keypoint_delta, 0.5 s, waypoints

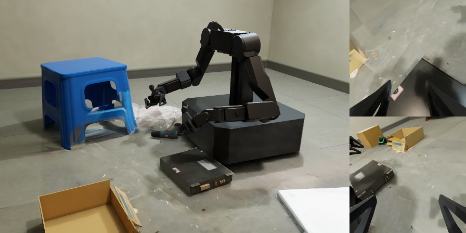R -140 656 1997, -21 28 -94, -92 27 28, 94. L 30 659 1555, -78 62 12, 33 24 92, 51. Camera 897, 0 34 94, 100 0 0

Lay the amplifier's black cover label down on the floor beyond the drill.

R466532491554466520585518469 L510519476532514511526531555
